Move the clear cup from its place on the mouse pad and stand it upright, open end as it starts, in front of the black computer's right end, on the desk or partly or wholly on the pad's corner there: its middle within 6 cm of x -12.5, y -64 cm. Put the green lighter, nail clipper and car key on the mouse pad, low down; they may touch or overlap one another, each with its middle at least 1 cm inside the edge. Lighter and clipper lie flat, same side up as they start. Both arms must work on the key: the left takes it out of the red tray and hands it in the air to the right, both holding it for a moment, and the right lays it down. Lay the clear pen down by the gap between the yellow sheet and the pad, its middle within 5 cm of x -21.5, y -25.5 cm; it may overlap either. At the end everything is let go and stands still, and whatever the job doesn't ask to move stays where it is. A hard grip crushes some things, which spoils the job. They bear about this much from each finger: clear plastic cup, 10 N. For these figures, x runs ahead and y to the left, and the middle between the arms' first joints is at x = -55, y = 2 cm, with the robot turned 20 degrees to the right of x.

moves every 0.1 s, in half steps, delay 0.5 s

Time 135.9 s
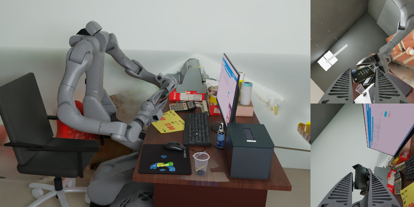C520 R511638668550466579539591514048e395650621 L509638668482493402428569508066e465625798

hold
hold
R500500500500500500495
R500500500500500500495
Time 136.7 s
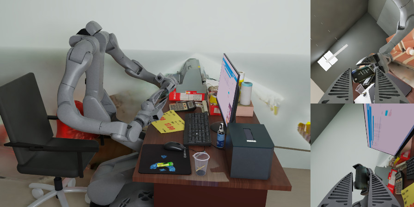C520 R511639668550466579539591514047e395650620 L509638668482493402428569508066e465625798

R500500500500500500492
R500500500500500500495
R500500500500500500495
R500500500500500500506
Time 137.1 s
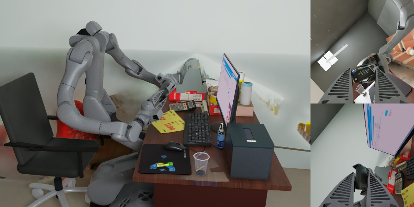C520 R511639668550466580539591514036e395650620 L509638668482493402428569508066e465625798

hold
hold
hold
hold
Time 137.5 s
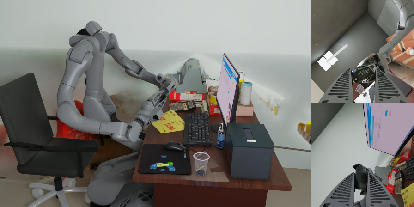C520 R511639668550466580539591514035e395650620 L509638668482493402428569508066e465625798

hold
L500500500500500500515
L500500500500500500515
L500500500500500500510
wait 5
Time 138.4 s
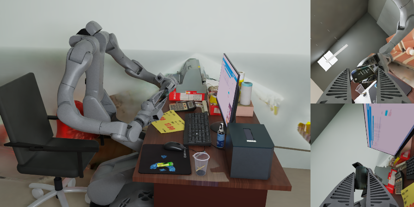C520 R511639668550466580539591514035e395650620 L509638668482493402428569508078e465625798

hold
L505502526
L509504551
R491512491489500495500 L517512587502494504500
R484526484479500492500 L521516608501486508500
R471544471461500488500 L516530615500470518500
R462556460450498485500 L507540610501456528500
R457562456444496484500 L497550605502450536500
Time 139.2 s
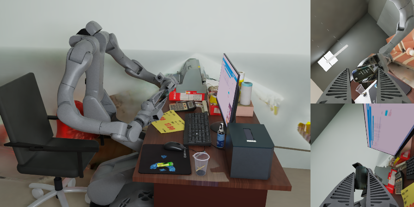C520 R511639668550466580539591514035e394649619 L509638671482492402428569508079e464625800

R457566454442498482500 L492558599502450538500
R461566454442498482500 L487560594502450538500
R463568453442496484500e453448454 L487560592500450540500
R471568451442496482500e456448458 L483564592500452540500e441412532
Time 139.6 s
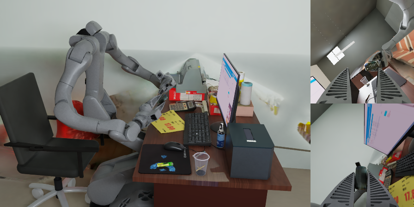C520 R506647663548483586546588492035e391645613 L515639694503489401422562491079e452618813

R475572448442496482500 L483564594500452540500e464412518
R483570447444496484500 L482570604498446542500e469416511
R490568445444498484500 L479578609499444546500e435436515
R498564442442498482500 L478584625497438549500e385460520
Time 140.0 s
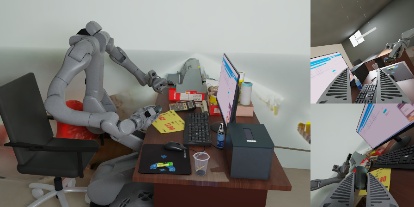C520 R500659655547509588556574463035e384638605 L518644712538490408419544462079e435606825

R500564442444496484500 L478590645497432553500e353472519
R503562445448496485500 L478590657497432551500e350476509
R505560449452498485500 L480578643498438542500
R503554466469498489500 L495556633497444534500
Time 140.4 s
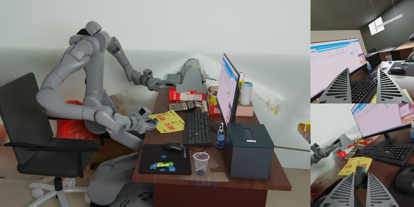C520 R497675642549541577565542436035e375629599 L520650731567499426429527435079e423590830

R498552484483498494500 L497552629497446532500e416498486
R499540492492500499500 L495546613499452526500e420512484
R502526496 L504530602500458520500
R504514496 L505520572499472514500
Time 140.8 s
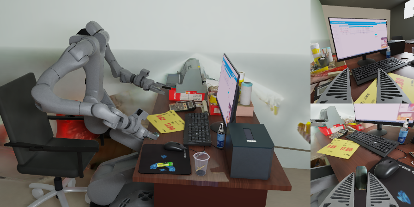C520 R497687632553560560569511428035e371625598 L519662756588520457455508411079e404586832

R504508496 L502512544501482510500e462522486
R504504498 L502506522501490506500e464524486
L503498510
L502498500
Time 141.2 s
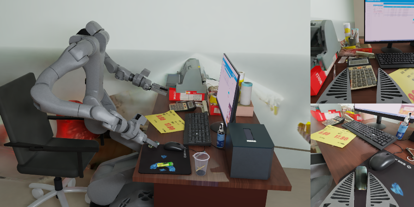C520 R497697629554565553570501428035e369625599 L519673783591540493493500400079e389586830

hold
hold
hold
hold
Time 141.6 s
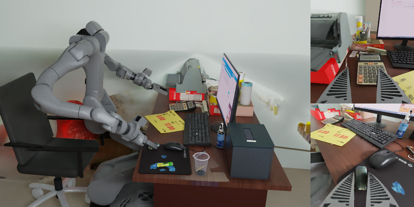C520 R497698629554565553570501428035e369625599 L519675789590544501501500400079e385588828

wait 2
R500500500500500500517 L502510524502496500460
R500500500500500500517 L505522546504490500460
R493476495500500500512 L524544576506482499462e497556486
R487452487 L548554596508476499487e515578486
R505436473 L573550581508474499494
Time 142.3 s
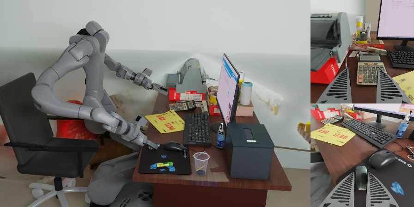C520 R498698629555565553570500428035e369625599 L519675789590544501501500400079e385589828

R524434463 L586540552508478497500
R568458441502502500500 L577520524506486495500
R601488425 L558504516504490496500
R626496431500502500500 L531500509
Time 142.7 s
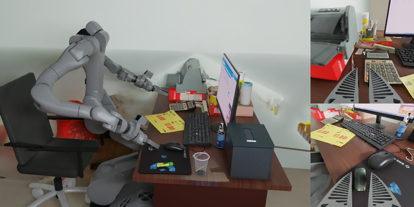C520 R498693627555565552570498428050e370624598 L522684801588545512512504401021e387596827

R641486440 L513498505
R650480453499502494500
R657474462499504492500e643518500 L498504502
R646468477499504492500 L498504502
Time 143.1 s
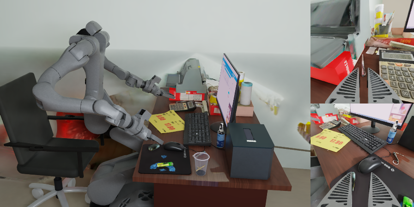C520 R505687618555565553569501428050e377623593 L534691808587544523523507403021e395609825

R633468487499504494500
R596472492
R566474497
R532486501
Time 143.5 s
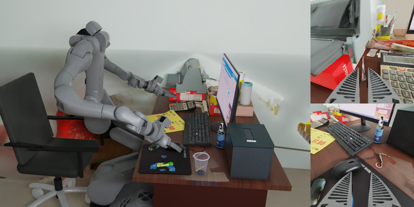C520 R529691609554566552569502427050e402625588 L537690808587543525524507403021e398611825

R510494503
hold
R498502504
R498502504
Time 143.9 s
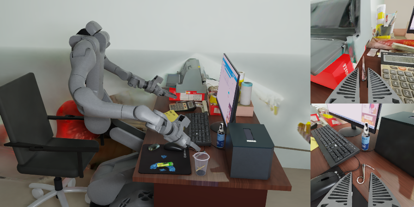C520 R551688606556565551567500426050e422628591 L537691809587544525524507403021e398611825

R498502504
hold
hold
hold
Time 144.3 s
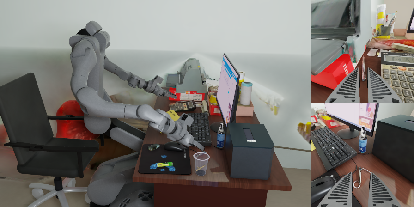C520 R553687606557565551567500426050e425628592 L537691809587544525524507403021e398611825

hold
R507518507500500500470 L517510504494500499500
R514536515500498500470 L533522511490500499500
R522540520502498498485 L544522514490500497500
R526534519 L545522511493500495500
R522524516 L537516508
R517516510 L531508507
